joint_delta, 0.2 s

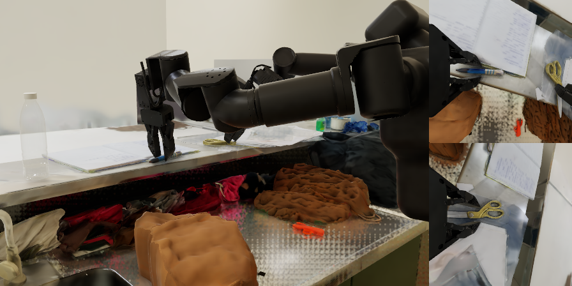R joints -100 -13 92 -48 -121 55 -33, 685 -43 261, 51 14 -85, 28 -96 1, 44. L joints -81 35 -59 -61 -11 39 -87, 642 281 252, 18 -24 -96, -94 -32 -10, 33. Camera -363 936 520, 75 -64 -19, -65 -76 1

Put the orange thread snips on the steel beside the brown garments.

R505499501498501495498499 L504499500499501501503499
